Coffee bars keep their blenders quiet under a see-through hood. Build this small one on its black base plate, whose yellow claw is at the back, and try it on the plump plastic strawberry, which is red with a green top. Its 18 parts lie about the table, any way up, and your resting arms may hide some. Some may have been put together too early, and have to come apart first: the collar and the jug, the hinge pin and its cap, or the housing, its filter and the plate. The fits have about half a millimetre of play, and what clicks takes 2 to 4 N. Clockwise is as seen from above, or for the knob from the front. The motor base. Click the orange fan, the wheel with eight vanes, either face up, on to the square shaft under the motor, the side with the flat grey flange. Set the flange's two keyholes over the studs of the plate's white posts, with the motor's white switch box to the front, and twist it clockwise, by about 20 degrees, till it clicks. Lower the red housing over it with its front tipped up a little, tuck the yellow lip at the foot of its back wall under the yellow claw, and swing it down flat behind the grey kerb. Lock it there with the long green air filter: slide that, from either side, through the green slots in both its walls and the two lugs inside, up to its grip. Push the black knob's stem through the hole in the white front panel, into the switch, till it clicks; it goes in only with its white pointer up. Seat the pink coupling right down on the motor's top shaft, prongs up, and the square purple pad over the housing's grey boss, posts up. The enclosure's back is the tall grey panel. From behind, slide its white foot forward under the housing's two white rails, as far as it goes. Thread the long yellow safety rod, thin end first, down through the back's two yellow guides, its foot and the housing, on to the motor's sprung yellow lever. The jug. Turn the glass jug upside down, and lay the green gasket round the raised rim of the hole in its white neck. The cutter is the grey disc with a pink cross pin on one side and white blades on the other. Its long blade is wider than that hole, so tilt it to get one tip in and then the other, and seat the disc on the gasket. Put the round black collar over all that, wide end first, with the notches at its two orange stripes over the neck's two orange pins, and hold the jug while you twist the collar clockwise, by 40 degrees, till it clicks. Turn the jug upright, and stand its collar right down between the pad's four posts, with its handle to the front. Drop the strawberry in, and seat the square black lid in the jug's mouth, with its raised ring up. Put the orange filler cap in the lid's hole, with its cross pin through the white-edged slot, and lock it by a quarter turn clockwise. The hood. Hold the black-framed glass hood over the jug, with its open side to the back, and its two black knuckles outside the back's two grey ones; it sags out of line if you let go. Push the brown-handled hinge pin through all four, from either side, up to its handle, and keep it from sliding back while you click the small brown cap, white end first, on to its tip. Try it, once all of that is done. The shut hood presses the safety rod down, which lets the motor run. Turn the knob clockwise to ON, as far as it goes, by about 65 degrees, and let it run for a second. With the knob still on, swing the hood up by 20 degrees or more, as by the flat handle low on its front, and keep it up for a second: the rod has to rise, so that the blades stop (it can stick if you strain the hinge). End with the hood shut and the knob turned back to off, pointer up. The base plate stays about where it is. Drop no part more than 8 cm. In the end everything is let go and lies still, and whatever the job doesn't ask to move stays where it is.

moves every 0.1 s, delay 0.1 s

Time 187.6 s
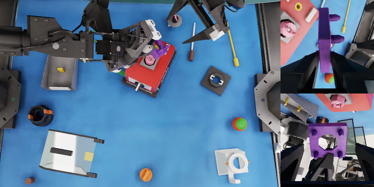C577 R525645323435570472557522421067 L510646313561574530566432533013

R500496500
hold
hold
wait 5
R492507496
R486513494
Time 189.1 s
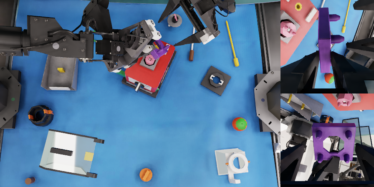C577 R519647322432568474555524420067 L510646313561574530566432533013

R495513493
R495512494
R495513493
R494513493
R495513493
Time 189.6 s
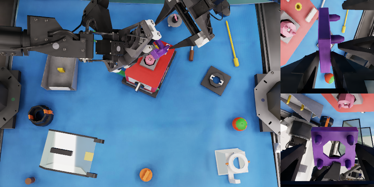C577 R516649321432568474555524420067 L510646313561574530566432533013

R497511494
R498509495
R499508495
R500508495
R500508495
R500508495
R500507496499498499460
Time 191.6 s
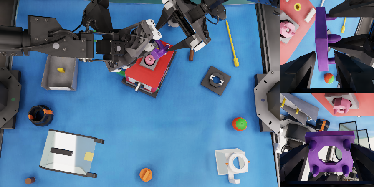C577 R515652320434569472557522421053 L510646313561573530566432533023

R499498500
R499498500
R499498500 L488487494
R499498500 L478473488
L476471486
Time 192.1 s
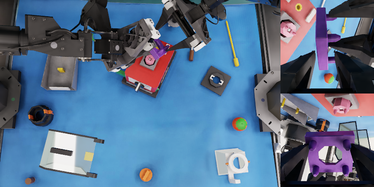C577 R515652320434569472557521420053 L508643313561573531565432533024

L478477486
L486491491
L492499495
L497504498
L497505498
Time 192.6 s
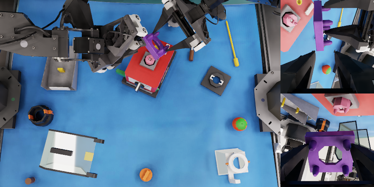C577 R515652320434569471557521420053 L503634309562573530565431533024

L497505498
L499503498
hold
hold
hold
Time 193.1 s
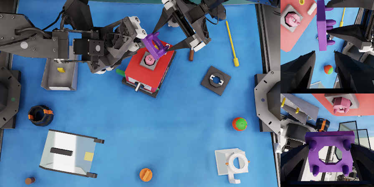C577 R515652320434569471557521420053 L502635308561573530566432533024

hold
L490499497504506503500
L480496493508512506500
R497488494502494496490 L474494490510516508500
R493477487504487492490 L473494489510518508500
R494479485506484488490 L473496489509518508500
R496488487508485485490 L473497490509518508500
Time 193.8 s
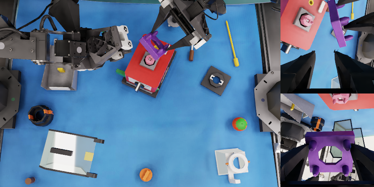C577 R514647317440574468564520426053 L493633305559576527577436509024

R499501494510488483490 L473499490509518508500
R499508498511489483490 L473500490509518508500
R499516501512491483490 L473502490509518508500
R499521503513492483490 L474502490509518508500
R498524505514492483490 L474504490509518508500
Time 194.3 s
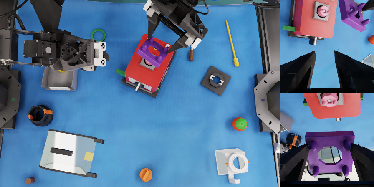C577 R513648314466590472579511440053 L480632301557579522582447477024

R498525506515492483490 L474504490509519508500
R498523507516493484490 L474506490508519507500
R497522509516493485490 L475506490508519507500
R496520510516494486490 L475507490508519507500
R496518511516495487490 L476508490508519507500
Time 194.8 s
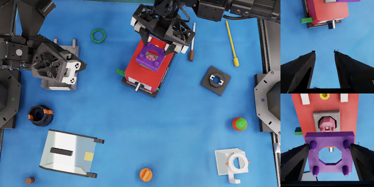C577 R512658316491599490587503451053 L468632297555581517575461446024

R497510508511497492490 L476509490508519506500
R499504505506498496490 L476509490508520506500
R501502504503500498490 L476510490508520506500
R501501505 L477511491507520506500
R500501504 L478512491507520506500
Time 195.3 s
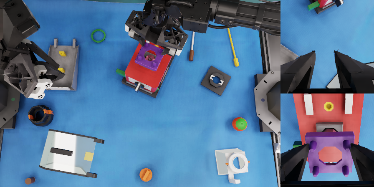C577 R511661317500600500589500455053 L456634293554583512556475421024

R501501503 L478512491507519506500
R500501502 L478513491507519506500
L479513491507519505500
L488510493504513504500
L490510494504511504500
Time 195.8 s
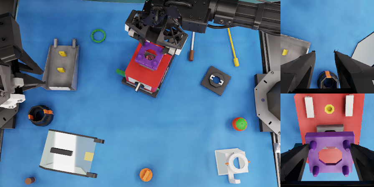C577 R511662318501600502589500454053 L446638290552585506530488405024

L490509494504511503500
L490509494503512503500
L492508495502509503500
L494507496502506503500
L495507497502506503500
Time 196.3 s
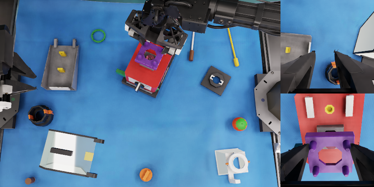C577 R511661318501600502589500454053 L441640288551586503515495401024

L495507496502507503500
L495508496502507503500
L495508497502507503500
L497506497501505503500
L500505497500502502500
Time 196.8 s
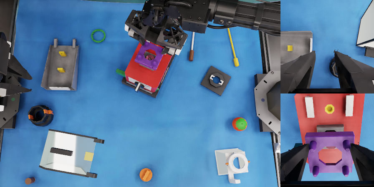C577 R511661318501600502589500454053 L438641287550587501505499400024

L502504498
L502504498
L502504499
L503504499
L503503499
L502503499
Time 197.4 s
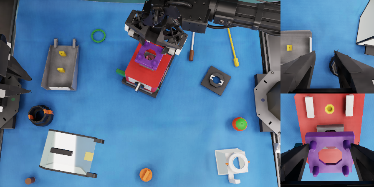C577 R511661318501600502589500454053 L438642287549587501503499400024

hold
hold
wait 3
R501503501
R501506501502500500490
R502509500
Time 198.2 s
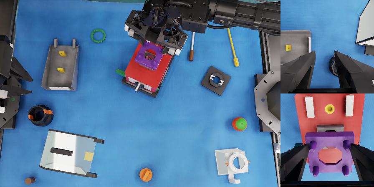C577 R511662319500600502589501454053 L438642287549587501503499400024

R503508499
R503506497
R503504498
R503504497
R503504497
R503504498
R503504498
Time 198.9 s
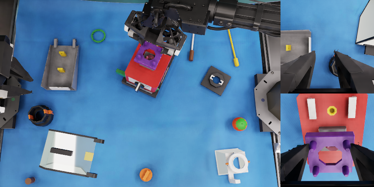C577 R511663319500600504589502454053 L438642287549587501503499400024

R502503499
R501502500
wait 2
R500502500
R500504500
R500505500
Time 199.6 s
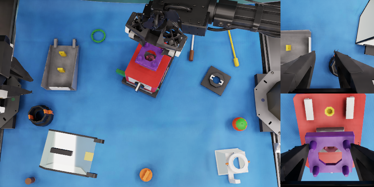C577 R511664318501600503589501454053 L438642287549587501503499400024

R501505500
R500503500
hold
hold
hold
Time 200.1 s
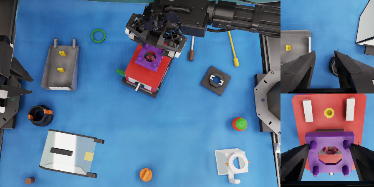C577 R511665318501600503589501454053 L438642287549587501503499400024

R500501500
R500502501
R500504501
R500506500
R500507500
R500507500
R500506500
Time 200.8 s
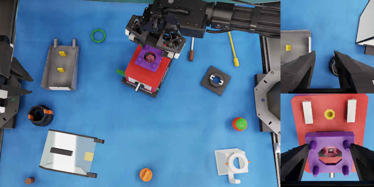C577 R511667318501600503589501454053 L438642287549587501503499400024

R500506500
R501507500
R501506500
R500505500
R500505500
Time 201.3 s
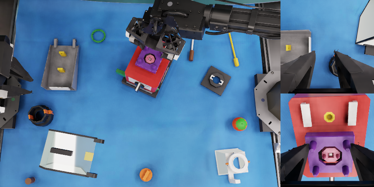C577 R511670318501600503589501454053 L438642287549587501503499400024

R500505500
R500505500
R500505500
R500505500
R500506500
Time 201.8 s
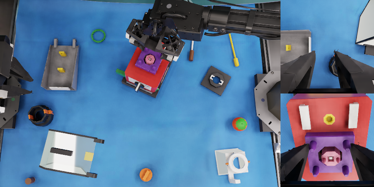C577 R511672318501600503589501454053 L438642287549587501503499400024

R500503500
R500500500
hold
R500499500
R500498500
R501497500
R500497500
R500498500500500500514
R500498500500500500512
R500498500500500500510
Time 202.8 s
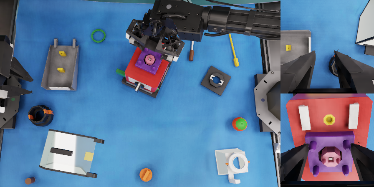C577 R511672318501600503589501454059 L438642287549587501503499400024

hold
R500498500
R499498500
R499498500
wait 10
R500484501 L502504504498495503510
R500468500 L504508507496490506510
R499463500 L505510509495487506506
R503462495501494502500 L506510510494485506500
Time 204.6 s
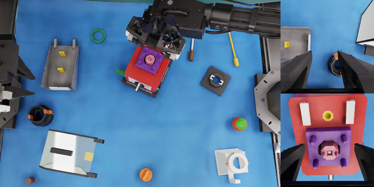C577 R512666318502600503589500454064 L439645288544590501510496401033

R508462489501489503500 L507510511493483507500
R506472489501490503500 L505506509495487505500
R509478487502486504500 L505506511495487505500
R513482485502482504500 L506508512494484506500
R518483481503479504500 L506511515492480507500
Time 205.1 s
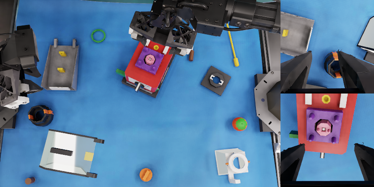C577 R514653314496600505595506469064 L441650292534594502532490406033

R520485480503479503500 L506512515492480507500
R521487480503478503500 L505512516492480507500
R522488481503478503500 L505512515493480507500
R523491482504478503500 L504511515493479506500
R523492482504478504500 L503511515493480506500
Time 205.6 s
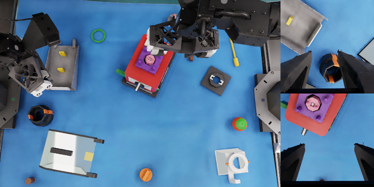C577 R523644305486599507599513502064 L442658298520598498560487422033

R523495484504478503500 L503511516493480506500
R524496484504479503500 L503511517493479506500
R524498485505479503500 L502511517493479506500
R523499485505478503500 L501512516493479505500
R523500485505478502500 L500512516493479505500
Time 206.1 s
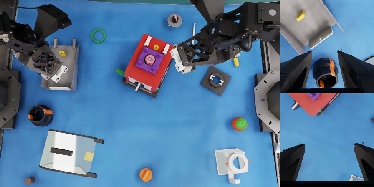C577 R534638298476597508591520536064 L443666304509599492583488446033

R523502486505479502500 L499512516493479506500
R524504487506479502500 L499511516493479505500
R523506488506479502500 L498511515493480505500
R523508488506478502500 L498511515494480506500
R523509489507479502500 L497512515494479506500
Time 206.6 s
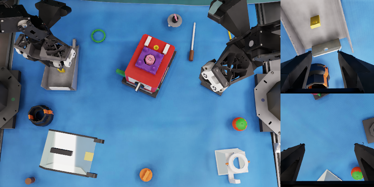C577 R545636292467594507572521566064 L441674311501598482597494476033

R522510489507479502500 L496511514494480505500
R522511490507479502500 L496510513494481505500
R521513491507479502500 L499504509497488502500
R521515491507479502500 L500498505499494500500
R520516491508479502500 L502495503
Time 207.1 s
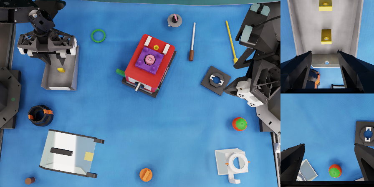C577 R556636288457590505545517588064 L439680315497596474600503500033

R519517492508480502500 L501495502
R512515494505487500500 L501494502
R509515496504489499500 L501494502
R509516496505488499500 L501494502
R509516496505488499500 L501496501
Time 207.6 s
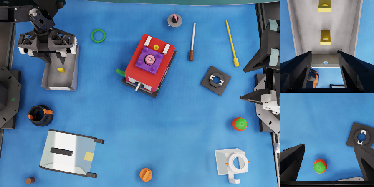C577 R564638285450587502522510597064 L440679316498596474600502502033

R506514496504491498500
R504514497503493498500
R504515497503493498500
R504515497503492498500
R504515496503492498500
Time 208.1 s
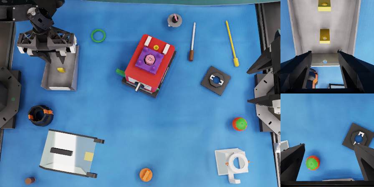C577 R567640285447585501509505599064 L440679316499597474600502502033

R504514497503493498500
R502513497502495497500
R500512498501498496500
R498511499501499496500
R498511498501499496500
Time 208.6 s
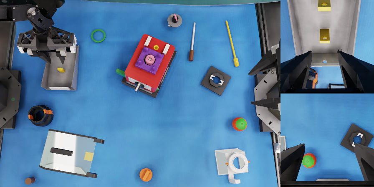C577 R569641284445584500502502600064 L440679316499597474600502502033

R498511499500499496500
R498511499500500496500
R498509500500500496500
R498505500
R499503500
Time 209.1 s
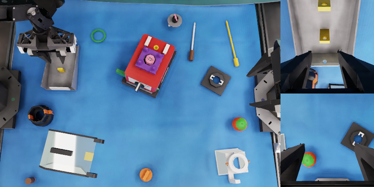C577 R569644284448585499501501600064 L440679316499597474600502502033

hold
hold
hold
L500511498
L500519496
L498525493
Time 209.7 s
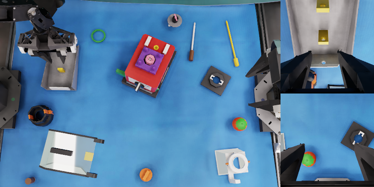C577 R569644284448586499501501600064 L440680316500597475600501503033

L497518493
L496516493
L496516493
L495516493
L496515493
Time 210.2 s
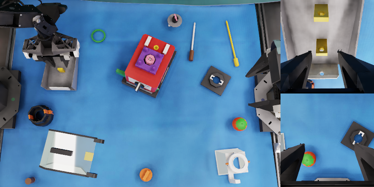C577 R569644284448586499501501600064 L441686315501597475600500504033

L496511494
L495511494
L495511494
L496512493
L496511494
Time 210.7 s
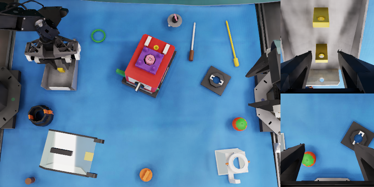C577 R569644284448586499501501600064 L441689315501597475600500504033

L495509494
L495507495
L495505495
L495505495
L495505495
L495505495498502502500
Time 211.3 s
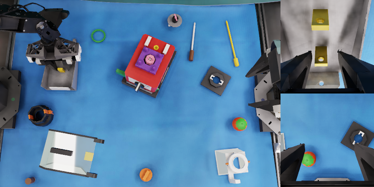C577 R569644284448586499501501600064 L441691314501597475600500504033

L496503496
L498501498
L498501498
hold
hold
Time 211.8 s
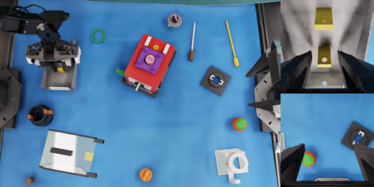C577 R569644284448586499501501600064 L440692313499596474600502502033

hold
L500500500500500500467
L500500500500500500467
L500500500500500500480
L501500501500500500485
L500500500500500500485
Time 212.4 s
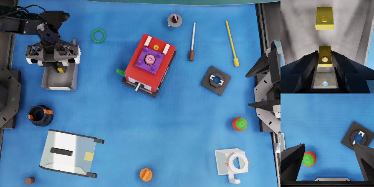C577 R569644284448586499501501600064 L440692313499596474600502502016

L500500500500500500485
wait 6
L503487507504502501490
L505475513507504503490
L513474524513507504490
L519480532518508505490
L524484536521509505490
L526485536521509505490
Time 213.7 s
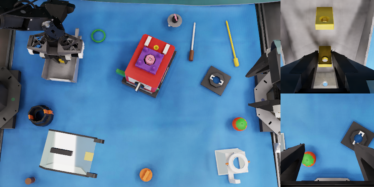C577 R569644284448586499501501600064 L443686320490599488599510495016

L529484535521508503490
L531483535522507502490
L524486525516505500490
L525484523515505499490
L529480526517505499490
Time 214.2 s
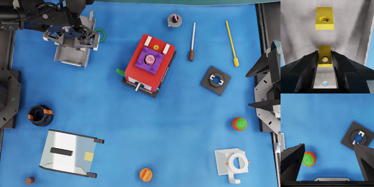C577 R569644284448586499501501600064 L453682332484597517598518488016

L527481522515504498490
L529479520516505497490
L533476521518505496490
L530477519516504496490
L535473518517505495490
